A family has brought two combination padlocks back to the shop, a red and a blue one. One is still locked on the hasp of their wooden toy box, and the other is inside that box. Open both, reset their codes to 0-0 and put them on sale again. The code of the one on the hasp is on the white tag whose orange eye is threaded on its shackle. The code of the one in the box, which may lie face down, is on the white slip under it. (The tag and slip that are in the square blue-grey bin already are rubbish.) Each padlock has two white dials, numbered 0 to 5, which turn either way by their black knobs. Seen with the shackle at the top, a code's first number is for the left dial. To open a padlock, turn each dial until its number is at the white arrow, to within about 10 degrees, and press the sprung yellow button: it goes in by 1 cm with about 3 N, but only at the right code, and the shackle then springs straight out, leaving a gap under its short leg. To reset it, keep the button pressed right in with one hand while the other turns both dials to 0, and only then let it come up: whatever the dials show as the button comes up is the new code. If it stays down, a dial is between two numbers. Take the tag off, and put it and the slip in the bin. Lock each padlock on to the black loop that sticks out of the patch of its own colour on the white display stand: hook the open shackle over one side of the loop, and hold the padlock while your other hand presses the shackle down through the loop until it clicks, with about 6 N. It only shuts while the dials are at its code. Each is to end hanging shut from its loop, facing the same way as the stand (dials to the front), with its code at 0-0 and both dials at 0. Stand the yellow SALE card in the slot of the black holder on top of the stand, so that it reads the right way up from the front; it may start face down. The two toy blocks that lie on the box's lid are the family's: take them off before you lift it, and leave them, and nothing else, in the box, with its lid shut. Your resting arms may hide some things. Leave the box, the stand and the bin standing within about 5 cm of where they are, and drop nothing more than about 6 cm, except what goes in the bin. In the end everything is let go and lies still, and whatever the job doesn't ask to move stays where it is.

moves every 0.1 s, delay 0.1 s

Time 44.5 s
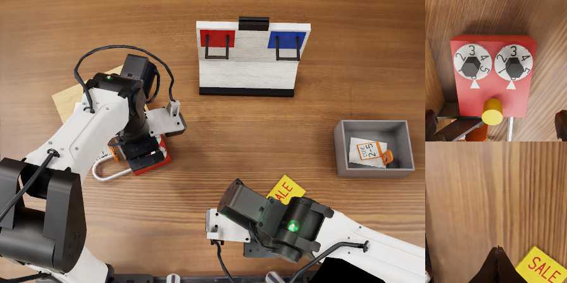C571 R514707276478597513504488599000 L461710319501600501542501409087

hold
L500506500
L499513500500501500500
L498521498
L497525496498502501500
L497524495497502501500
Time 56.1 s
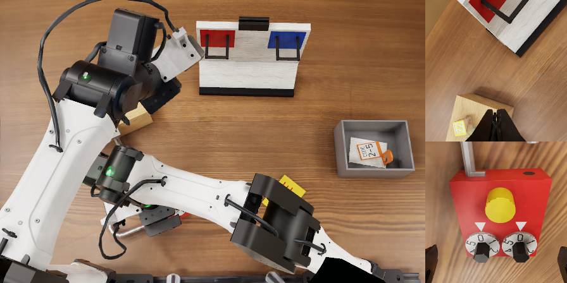C571 R473716290515599504464501593090 L477666340520581555562533429000

R501513503501498497500 L493500505500497501500
R504516502501498496500 L493501505500497501500
R505516501500498495500 L493501505500497501500
R505512501501499496500 L492501505500497501500
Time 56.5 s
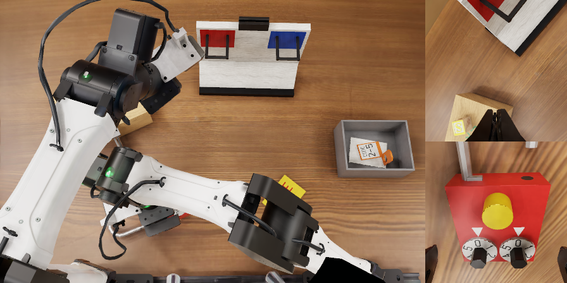C571 R472717290515599505463501593090 L477667340520581555562532429000

R504507501501499497500 L492500504500497501500
R503503502 L493500504501497501500
R502502502 L493500504
R502502502 L493500504
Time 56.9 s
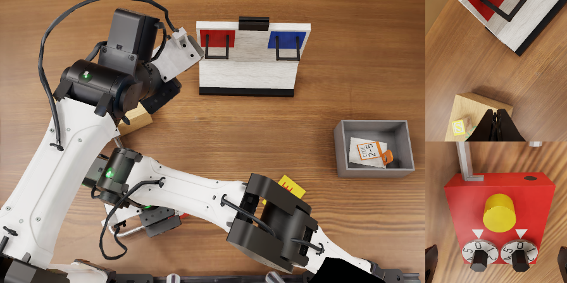C571 R472717290515599505463501593090 L477667340520581555563532429000

R501503502 L493500504
R501502502 L496500503
R501502502 L497500502
R501502502 L499500501
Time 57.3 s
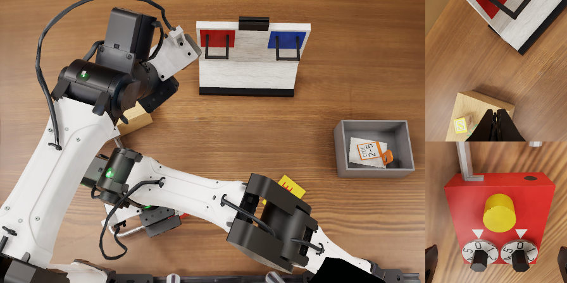C571 R472717290515599505463501593090 L476667341519581556564533430000

R500502502 L499501501
R500503502
R499502502
R499502501
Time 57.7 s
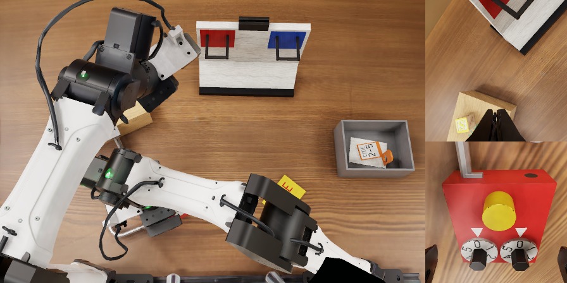C571 R473718290516598506463500593090 L476667341518581556564533431000

hold
hold
hold
R500503501501500502500
R501505501501500503500
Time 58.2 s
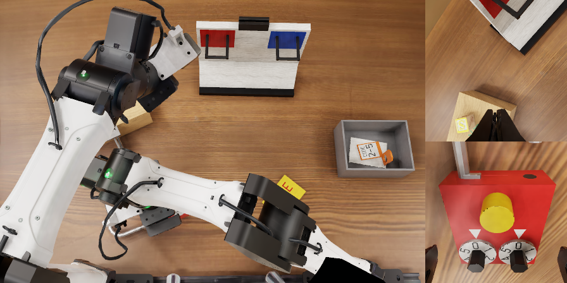C571 R472718291516598507462500593090 L476667341518581556564533431000

R505511499
R509513498
R508510498499500499500
R507508498
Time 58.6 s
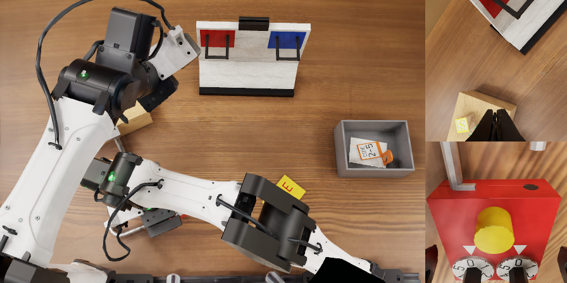C571 R472722291515599507462499592090 L476667341518581556564533431000

R507509499
R507511498499501498500
R508512498499501497500
R508514498
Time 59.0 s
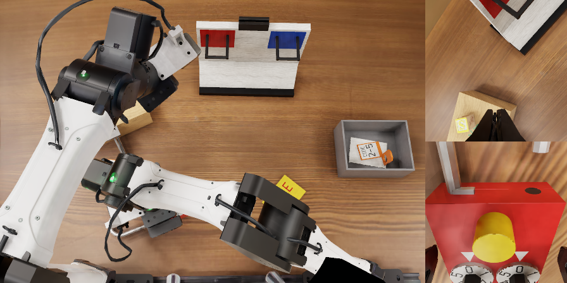C571 R472723291514599507462499592090 L476667341518581556564533431000

R507513498
R508510498
R508508498
R508508498
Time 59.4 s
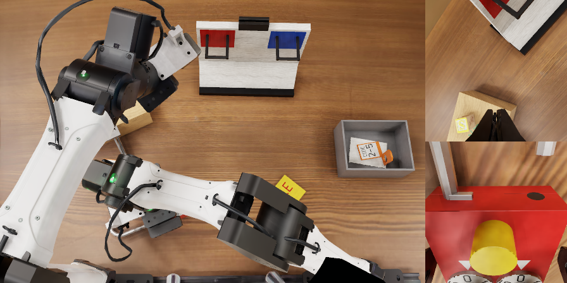C571 R472725291515599507462499592090 L476667341518581556564533431000

R508508498
R506505499
R503502500
R502501500
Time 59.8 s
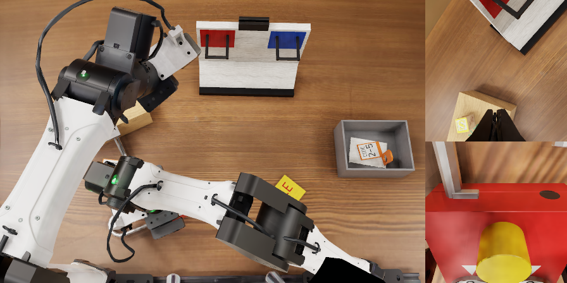C571 R474726290516598507462500592090 L476667341518581556564533431000

R502501500
hold
hold
hold
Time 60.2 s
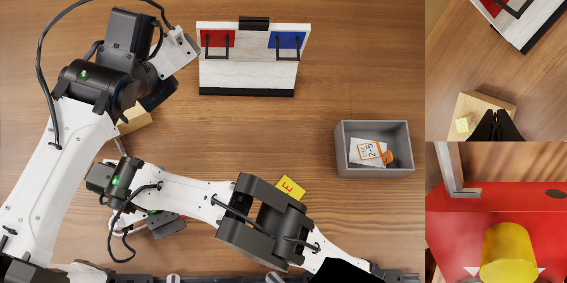C571 R474727290517598506462501592090 L476667341518581556564533431000

R499499501500500501470 L504496504499503495500
R500499501500500501470 L508491509499506491500
R497485501500500502484 L514483515499510485500
R493470502501500504484 L522473518501514480500
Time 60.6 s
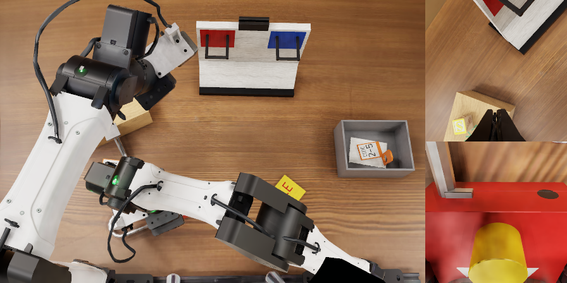C571 R474727290517598507462500592076 L475668344523582553565528429000

R490469503501500505484 L521473512502513483500
R488457505503501508490 L524472511502514481500
R486447507505502511490 L526470513502516479500
R493451510508506513490 L526467517503518476500
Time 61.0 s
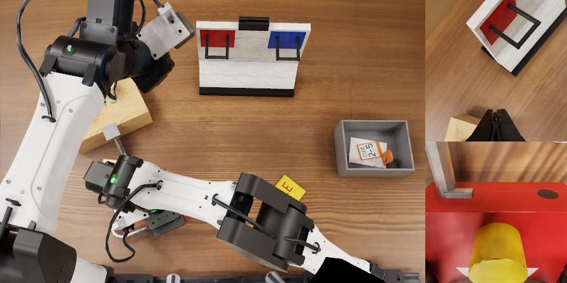C571 R476724289521598506462502593076 L479663350542576550562517424000

R495457514512509517490 L528466517503519475500
R502468516515512519490 L530464515504520475500
R509478519515515517490 L530462514505521474500
R512482521516516516490 L531467513506519476500
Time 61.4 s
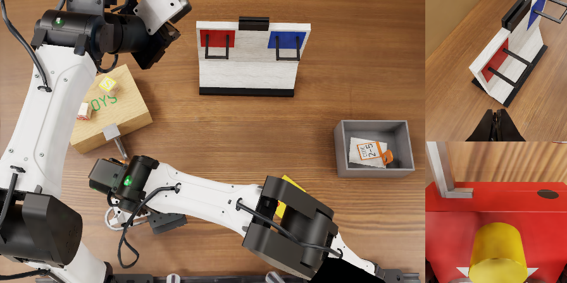C571 R476719292505599516472486595076 L485657357564563543553504416000

R511481523516517516490 L531471512506517478500
R509478523517517517490 L534486508503514484500
R507477524517518518490 L535499506500510489500
R506475525517518519490 L531502503499507493500
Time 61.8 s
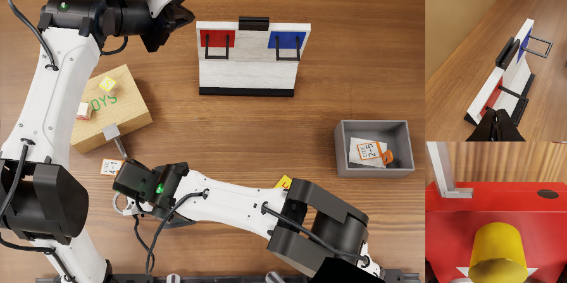C571 R480720298494595530490470595076 L491656364577551539545500411000

R506475526516518519490 L528500499499505495500
R505474527516518519490 L522492497501504495500
R505473528515519520490 L515487496501504496500
R504471529515519520490 L512490494500504497500
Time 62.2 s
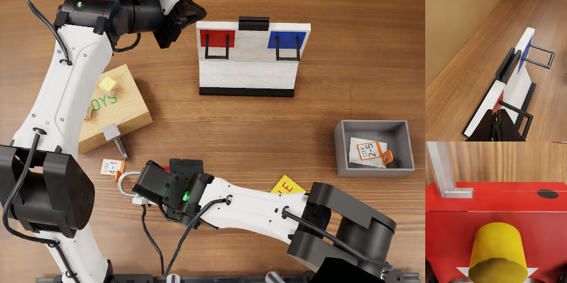C571 R482719304484588544512458590076 L495657366579548538544501410000

R504470529515519520490 L512491494500504497500
R503470529515519521490 L512490495500504497500
R503470529515519521490 L512490494500504497500
R504471529514519520490 L512490495501504497500
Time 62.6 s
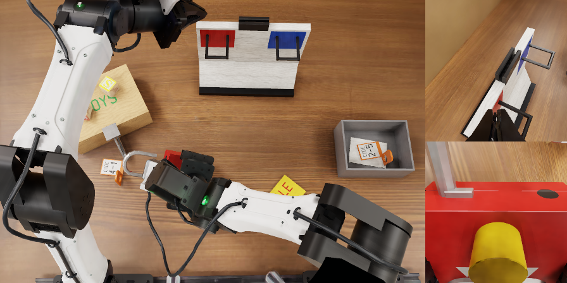C571 R483717310476579557534452581076 L495657366579548538544500410000

R505472530514519520490 L512490495501504497500
R505473530514519520490 L510490496501503498500
R506476529513519520490 L506492497
R505475529513519520490 L502495498
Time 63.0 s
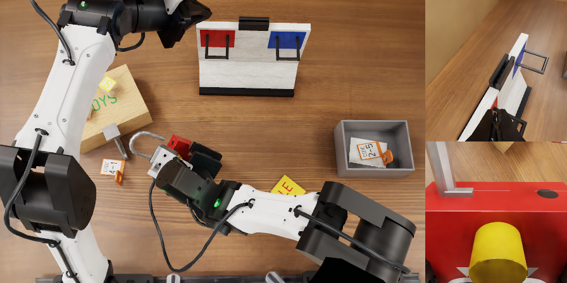C571 R484714318472566570556452568076 L498655365581546536541500409000

R504476529512519520490 L500499499
R504479530511519519490
R505480529511519519490
R503476531511519520490
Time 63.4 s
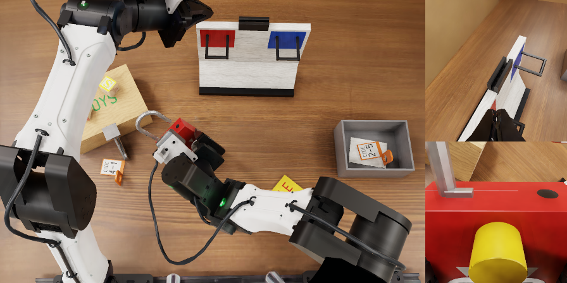C571 R484710325472552580575460553076 L498655364581546536541499409000

R500470532511518522490
R499469533512518523490
R497466534512518524490
R496465534512518525490
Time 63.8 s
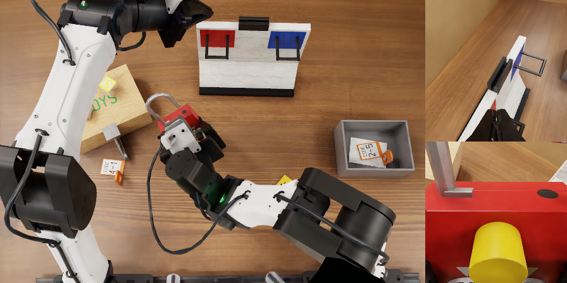C571 R484707333475540588588471538076 L498655364581546536541499409000

R495462535512518526490
R495462537512517525490
R496464537511516523490
R498467540510513519490
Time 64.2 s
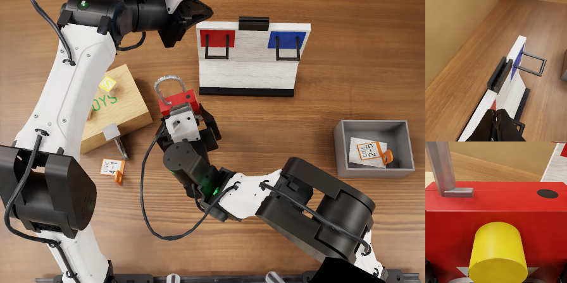C571 R483702342481528594597488522076 L498655364581546536541499409000

R499469541509511515490
R499472532507508511490
R498474529506505509490
R496474527505503508490
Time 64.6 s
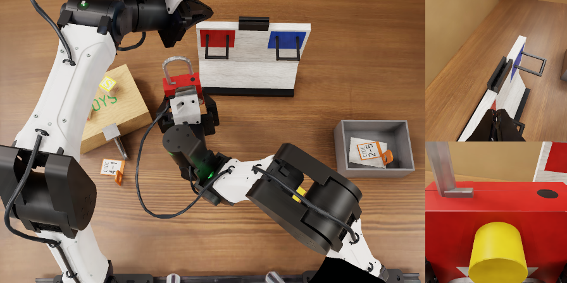C571 R484701350487523596599495515076 L498655364581546536541499409000

R495474529505502507490
R494475526505501507490
R493476522505500506490
R492478519505500505490
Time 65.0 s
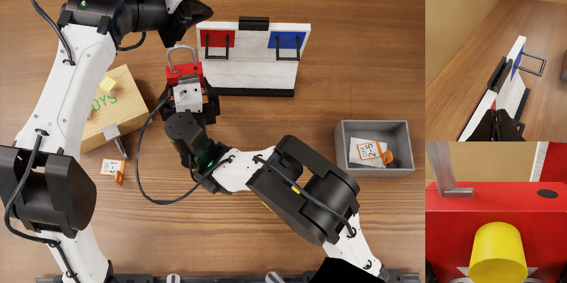C571 R485700356488523597599497513076 L498655364581546536541499409000

R492477518505500505490
R494479514504500504490
R495480511504500503490
R496482508503500502490
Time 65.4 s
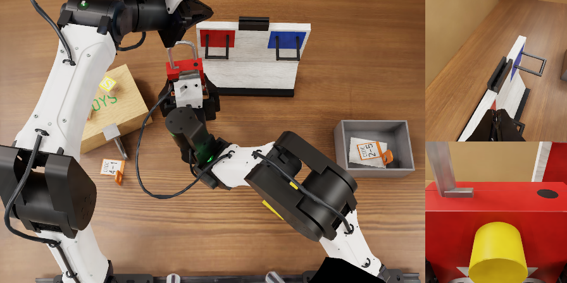C571 R485701358488523597599497513076 L498655364581546536541499409000

R496481508504500503490
R495481508504500503490
R495480508504500503490
R496480508504500503490
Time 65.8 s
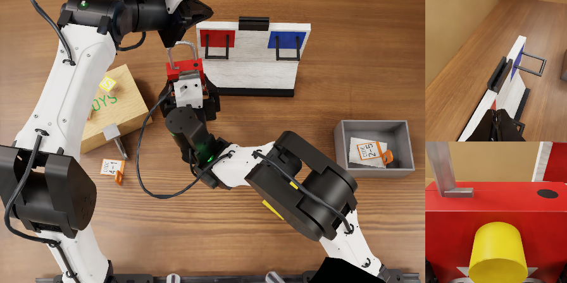C571 R485702358488524596599497513076 L498655364581546536541499409000

R496480508504500503490
R496480508504501503490
R496480508504501503490
R496482506504500503490
R498488503503500502490
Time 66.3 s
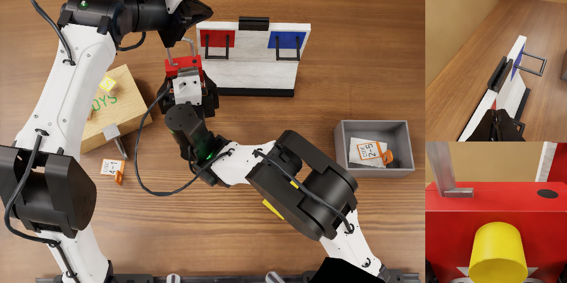C571 R484699360488521597599498513076 L498655364581546536541500409000

R500492502
R499493501
R499494501
R499494501
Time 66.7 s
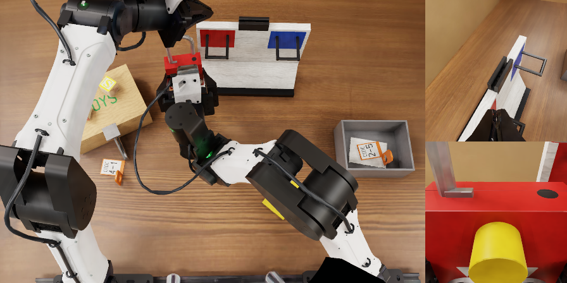C571 R484698360488520597599498513076 L498655364581546536541500409000

R500495500
R500496500
R500497500
R500497500
R500497500
R500497500
R500497500
R500497500
R500497500
R500497500
R500498500
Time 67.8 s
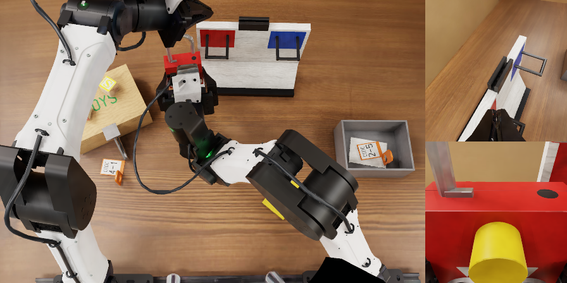C571 R484697360488520597599498513076 L498655364581546536541500409000

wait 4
R503500501500502500490
R506500502500503500490
R512501504500506500490
R517501505500509500490
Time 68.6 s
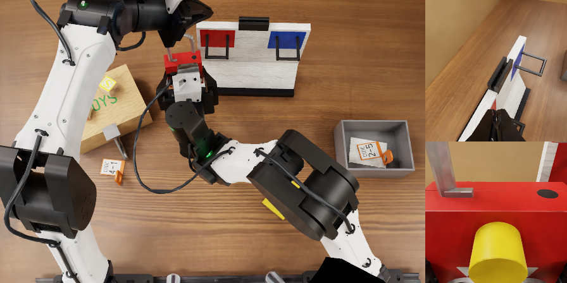C571 R485697361488519597599499512076 L498655364581546536541500409000

R521501506500511501490
R521501505500511501490
R519501504500510501490
R516501503500509501490
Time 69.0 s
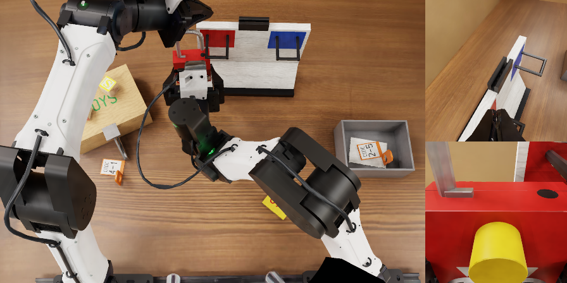C571 R490697363496519598600499504076 L498655364581546536541500409000

R515501502500508501490
R514501502500507501490
R513502502500507500490
R513502501499507500490
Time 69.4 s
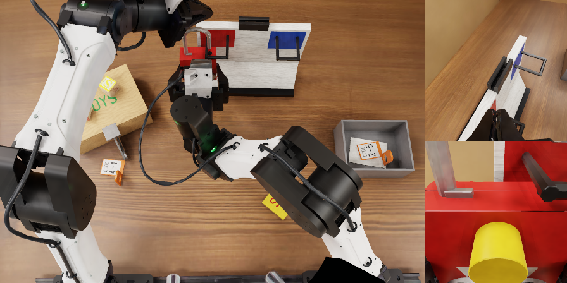C571 R493696363501518598600499499076 L498655364581546536541500409000

R512503501499507500490
R509502500500505501490
R507500500500504501490
R505501500500504501490
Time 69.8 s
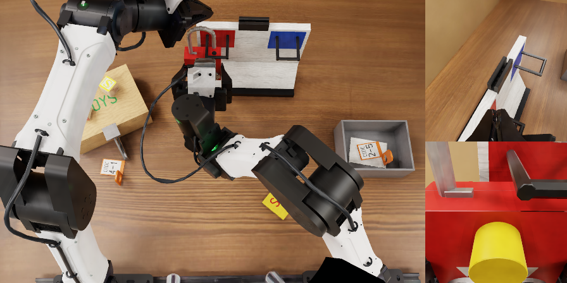C571 R495697364504519598600499496076 L498655364581546536541500409000

R505501500500503501490
R505501500500503500490
R504501500
R504501499
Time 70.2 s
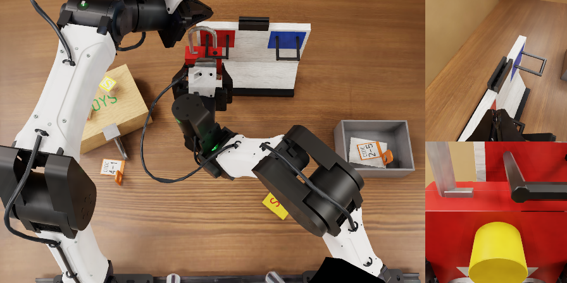C571 R496697364505519598600499495076 L498655364581546536541500409000

R503502499
R501501500
hold
hold
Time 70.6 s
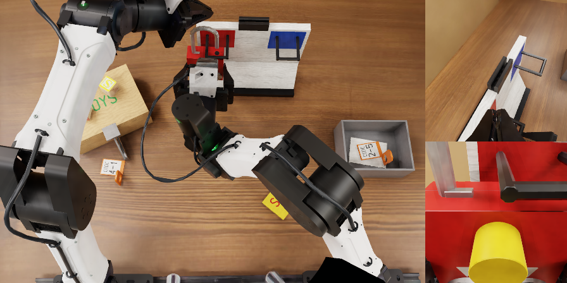C571 R496697364507519598600499493076 L498655364581546536541500409000

hold
hold
L502500499501498499500
L503500499502496499500
L503506500502495499500
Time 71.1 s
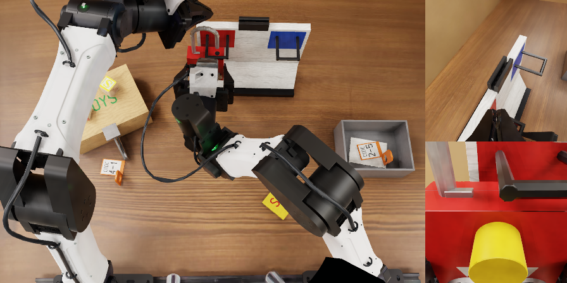C571 R496697364507519598600499493076 L498655364581545538542501409000

L503513501500496499500
L501521502498497500500
L501526503497498500500
L501527503
